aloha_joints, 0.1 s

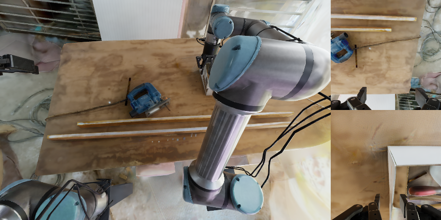R joints 76 -55 79 -92 -94 -191, 606 -319 78, -38 2 -93, -4 -100 -1, 39. L joints 73 -126 113 -104 -81 -15, 377 354 420, 48 1 -88, 1 100 1, 88. Camera 78 -9 766, 40 -7 -91, -9 -100 4
[1.269, -2.204, 1.969, -1.817, -1.421, -0.254, 1.00, 1.332, -0.956, 1.380, -1.611, -1.642, -3.327, 0.45]

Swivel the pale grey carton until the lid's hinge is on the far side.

[1.269, -2.204, 1.969, -1.817, -1.421, -0.254, 1.00, 1.330, -0.958, 1.392, -1.623, -1.644, -3.330, 0.45]
